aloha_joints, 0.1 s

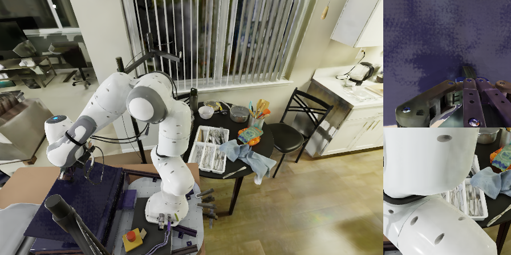R joints 29 8 141 -143 5 146 -12, 66 495 430, -12 18 -98, -99 2 13, 0. Camera -489 -61 1211, 76 -4 -65, -5 -100 0
[0.503, 0.141, 2.454, -2.500, 0.090, 2.545, -0.207, 0.00]

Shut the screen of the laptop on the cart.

[0.540, -0.048, 2.455, -2.410, 0.192, 2.581, -0.242, 0.00]
